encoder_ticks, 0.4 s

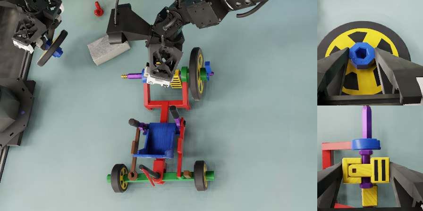R joints -14 14 17 21 33 -29, 82 10 92, -6 48 -87, 100 -1 -7, 50. L joints 41 -3 38 9 74 -125, 172 320 94, -8 37 -92, 94 -28 -19, 28. Camera -244 -205 707, 34 29 -89, 10 -96 -27
1889,2209,2242,2286,2420,1719,50,2512,2012,2482,2153,2895,625,28

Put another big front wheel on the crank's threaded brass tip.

1892,2196,2234,2279,2432,1731,39,2550,1979,2505,1939,2882,681,15
